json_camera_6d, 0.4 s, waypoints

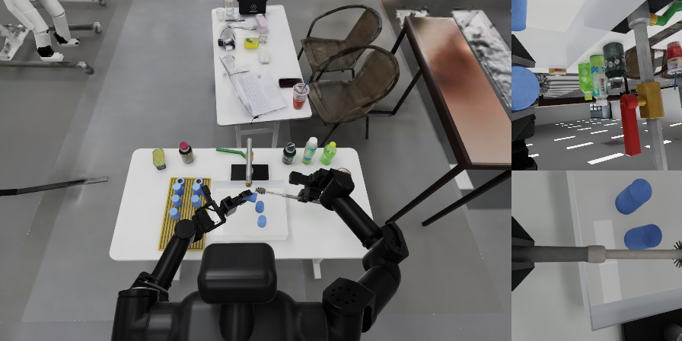R 203 121 1239, -33 43 84, 12 -86 49, 15. L -35 107 1199, 81 -44 40, 17 -47 -87, 40. Camera 1252, 1 -49 -87
{"right": {"position": [0.203, 0.121, 1.239], "rotation": [-0.936, -0.261, -0.237, 0.116, -0.862, 0.493], "gripper": 0.015}, "left": {"position": [-0.035, 0.107, 1.199], "rotation": [-0.562, -0.770, 0.302, 0.173, -0.466, -0.867], "gripper": 0.040}}

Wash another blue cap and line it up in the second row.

{"right": {"position": [0.204, 0.121, 1.239], "rotation": [-0.936, -0.261, -0.237, 0.117, -0.863, 0.492], "gripper": 0.000}, "left": {"position": [-0.035, 0.108, 1.201], "rotation": [-0.558, -0.775, 0.297, 0.181, -0.463, -0.867], "gripper": 0.022}}
